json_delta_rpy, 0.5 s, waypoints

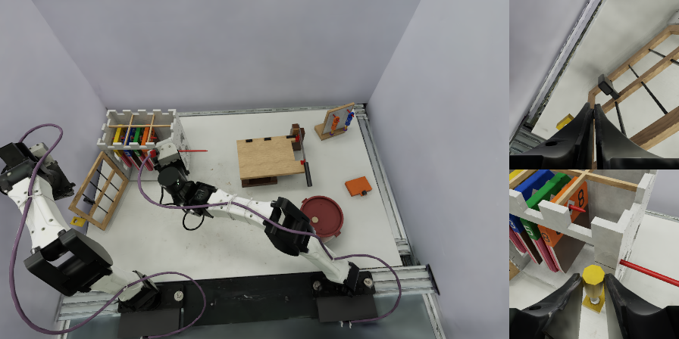R 394 232 223, 91 38 -13, 38 -92 -2, 19. L 302 534 214, 42 27 -87, 54 -84 0, 0. Camera -99 -21 995, 49 -3 -87, -7 -100 -1

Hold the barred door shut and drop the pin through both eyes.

{"right": {"position": {"x": -0.2, "y": -5.8, "z": 32.9}, "rotation": {"roll": 3.3, "pitch": -1.6, "yaw": -0.5}, "grip": 0.00}}
